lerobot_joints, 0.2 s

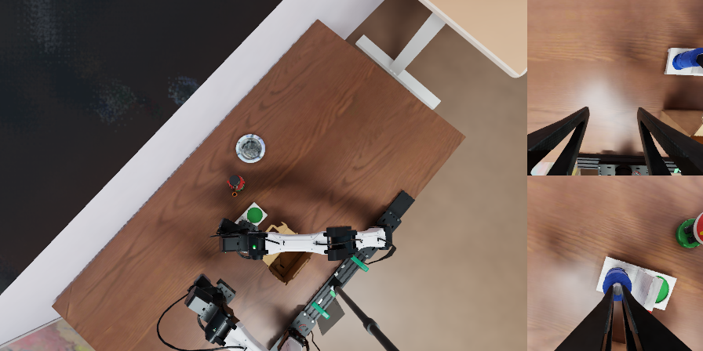R joints 44 135 118 -54 10 26, 409 95 89, 35 9 -93, 27 -96 1, 12. L joints 5 89 78 -64 1 6, 328 284 183, 25 1 -97, -1 -100 -1, 61. Camera 358 -5 1345, 10 -9 -99, -75 -66 -1
{"right_j1.pos": 44.2, "right_j2.pos": 134.6, "right_j3.pos": 117.6, "right_j4.pos": -54.2, "right_j5.pos": 9.5, "right_j6.pos": 25.8, "right_grip.pos": 12, "left_j1.pos": 5.4, "left_j2.pos": 89.1, "left_j3.pos": 78.1, "left_j4.pos": -64.3, "left_j5.pos": 1.2, "left_j6.pos": 6.4, "left_grip.pos": 65}

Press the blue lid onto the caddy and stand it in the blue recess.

{"right_j1.pos": 44.2, "right_j2.pos": 134.3, "right_j3.pos": 117.2, "right_j4.pos": -53.9, "right_j5.pos": 9.6, "right_j6.pos": 26.0, "right_grip.pos": 0, "left_j1.pos": 5.4, "left_j2.pos": 89.1, "left_j3.pos": 78.1, "left_j4.pos": -64.3, "left_j5.pos": 1.2, "left_j6.pos": 6.4, "left_grip.pos": 64}
